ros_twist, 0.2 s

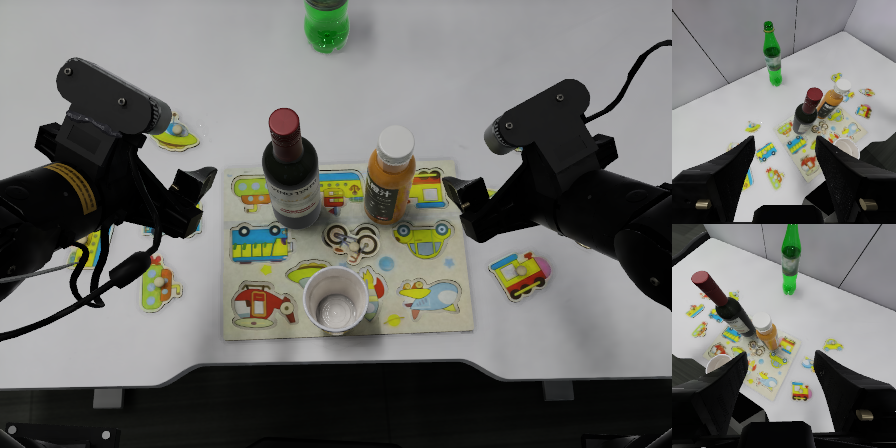R 265 -141 258, 56 36 -74, 52 -85 -2, 79. L 262 149 286, 58 -34 -74, -52 -85 -3, 72. Camera 5 1 853, 32 0 -95, 0 -100 0

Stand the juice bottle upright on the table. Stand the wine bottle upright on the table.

right_twist: {linear: {x: 0.053, y: 0.144, z: -0.087}, angular: {x: -0.14, y: 0.14, z: 0.23}}
right_gripper: {position: 0.078}
left_twist: {linear: {x: 0.047, y: -0.163, z: -0.082}, angular: {x: 0.09, y: 0.16, z: -0.32}}
left_gripper: {position: 0.072}
